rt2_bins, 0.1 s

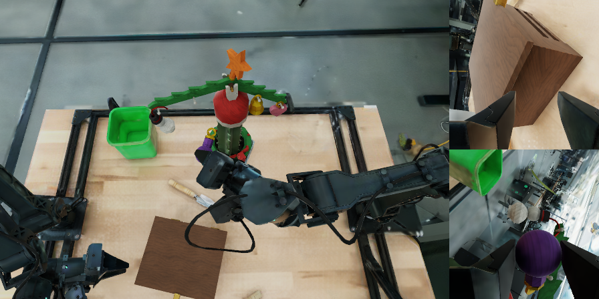R 55 18 354, 64 73 -25, -16 45 88, 35. L -141 241 101, 2 -88 -48, -29 46 -84, 32. Camera -149 -7 843, 40 -2 -91, -3 -100 1

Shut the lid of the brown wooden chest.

0 133 130 130 118 110 127 164 128 128 128 128 128 128 149
